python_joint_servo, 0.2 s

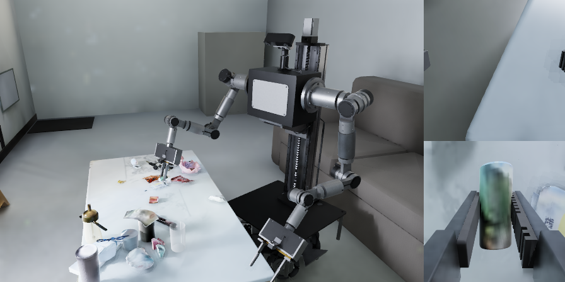R joints 119 -81 -78 -84 11 96 -22, 545 -385 89, 32 7 -94, 19 -98 -1, 19. L joints -78 -90 103 -100 16 43 -22, 585 382 33, 73 -1 -69, 2 -100 4, 92. Torso joints 395. Base. Camera 1292 987 862, -58 -74 -34, -79 62 0
right.servo_j([2.072, -1.407, -1.369, -1.460, 0.191, 1.676, -0.392])
right.gripper.move(0.019)
left.servo_j([-1.366, -1.562, 1.805, -1.739, 0.272, 0.748, -0.378])
left.gripper.move(0.092)
torso.move(0.395)
base.move(0.000, 0.000, 0.000)

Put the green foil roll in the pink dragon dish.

right.servo_j([1.924, -1.404, -1.321, -1.678, 0.191, 1.740, -0.300])
right.gripper.move(0.000)
